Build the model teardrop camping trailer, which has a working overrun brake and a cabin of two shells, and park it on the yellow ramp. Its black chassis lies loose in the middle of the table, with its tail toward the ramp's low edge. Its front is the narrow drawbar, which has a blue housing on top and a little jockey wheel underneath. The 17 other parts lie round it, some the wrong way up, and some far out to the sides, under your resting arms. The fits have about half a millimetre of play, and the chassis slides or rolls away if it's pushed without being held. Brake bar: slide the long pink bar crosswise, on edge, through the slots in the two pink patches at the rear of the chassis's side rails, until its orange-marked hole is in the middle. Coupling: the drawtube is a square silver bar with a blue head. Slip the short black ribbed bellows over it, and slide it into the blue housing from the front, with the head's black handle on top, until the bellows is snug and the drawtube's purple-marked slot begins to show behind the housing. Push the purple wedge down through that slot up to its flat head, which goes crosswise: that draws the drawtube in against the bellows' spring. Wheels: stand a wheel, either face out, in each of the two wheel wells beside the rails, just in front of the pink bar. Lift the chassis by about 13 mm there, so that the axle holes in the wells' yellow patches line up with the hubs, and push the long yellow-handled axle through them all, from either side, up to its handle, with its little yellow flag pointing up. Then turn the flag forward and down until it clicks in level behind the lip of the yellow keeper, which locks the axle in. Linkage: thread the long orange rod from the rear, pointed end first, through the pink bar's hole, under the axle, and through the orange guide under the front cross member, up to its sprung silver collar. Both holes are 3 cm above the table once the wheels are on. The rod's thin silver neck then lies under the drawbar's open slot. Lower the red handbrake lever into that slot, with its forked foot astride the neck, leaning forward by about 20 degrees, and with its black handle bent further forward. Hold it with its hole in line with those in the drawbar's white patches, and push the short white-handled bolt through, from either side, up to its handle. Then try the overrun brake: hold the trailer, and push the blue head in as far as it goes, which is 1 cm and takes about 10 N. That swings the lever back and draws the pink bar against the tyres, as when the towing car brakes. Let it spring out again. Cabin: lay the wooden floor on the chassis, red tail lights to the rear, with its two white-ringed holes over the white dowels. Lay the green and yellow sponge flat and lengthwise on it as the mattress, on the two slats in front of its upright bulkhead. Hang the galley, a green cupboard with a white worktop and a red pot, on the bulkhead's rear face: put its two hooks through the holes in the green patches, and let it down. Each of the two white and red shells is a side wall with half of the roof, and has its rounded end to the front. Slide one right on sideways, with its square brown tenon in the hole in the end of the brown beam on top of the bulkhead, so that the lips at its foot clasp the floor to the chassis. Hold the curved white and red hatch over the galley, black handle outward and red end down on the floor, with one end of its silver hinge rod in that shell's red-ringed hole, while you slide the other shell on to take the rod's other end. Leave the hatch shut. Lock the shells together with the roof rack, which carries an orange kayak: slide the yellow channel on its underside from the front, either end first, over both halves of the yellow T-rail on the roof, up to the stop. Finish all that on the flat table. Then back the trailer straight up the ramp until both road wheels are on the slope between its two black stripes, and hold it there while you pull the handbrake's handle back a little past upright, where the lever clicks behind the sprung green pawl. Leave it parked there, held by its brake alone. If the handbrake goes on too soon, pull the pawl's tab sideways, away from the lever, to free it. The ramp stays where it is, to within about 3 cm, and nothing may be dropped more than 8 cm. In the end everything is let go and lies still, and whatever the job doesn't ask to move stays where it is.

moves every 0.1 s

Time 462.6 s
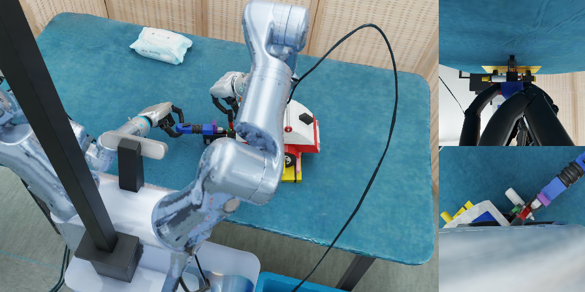C554 R507727444505596471435525572031e525614394 L473749446588546492508501600027e389683408

R501499502501500499505
hold
hold
hold
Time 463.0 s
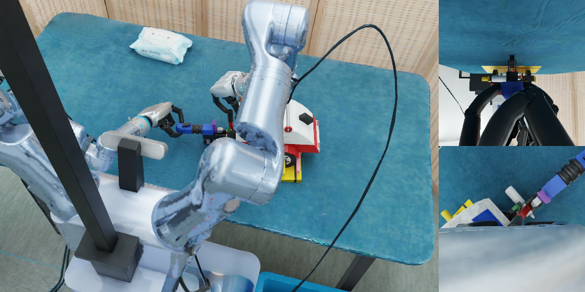C554 R508727444506596472436525573032e525613394 L473749446588546492508501600027e389683408

R499495502
R499490503
R499483505
R499478506
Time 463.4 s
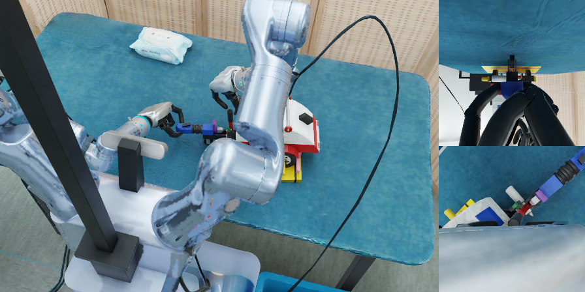C554 R507723445505596472436525573032e525611393 L473748447588546492508501600027e389683408

R499485505
R500495502
hold
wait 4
R502489498
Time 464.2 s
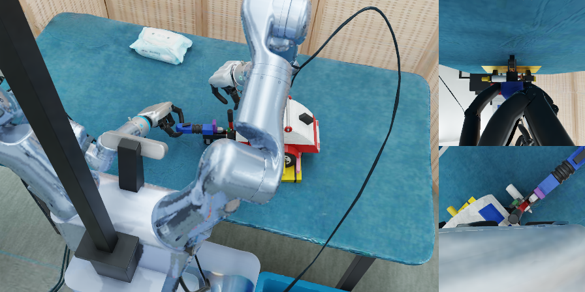C554 R507719446506596472436525572032e524607391 L473748447588546493508500600027e389683408

R504478495
R507473493
R508474491
R510474488
